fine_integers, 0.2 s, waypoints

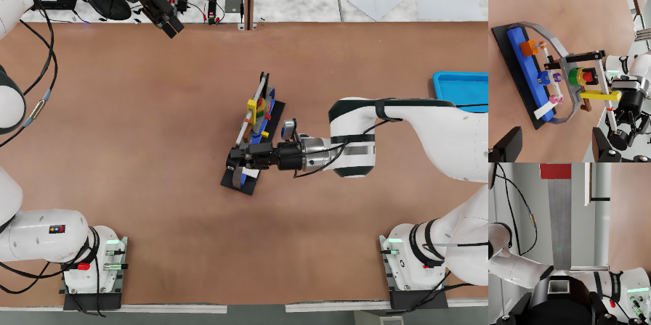R 196 59 337, -4 100 0, 1 0 -100, 57. L 529 215 435, -43 -62 -65, -47 -46 75, 70. Camera -88 36 1046, 36 0 -93, -1 -100 0
19583,5851,33701,-15736,-406,264,5724,52933,21487,43510,21398,-8263,-2502,7020

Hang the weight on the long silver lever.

20065,6452,33634,-15707,-280,350,1750,52805,21453,43408,21384,-8229,-2506,7043
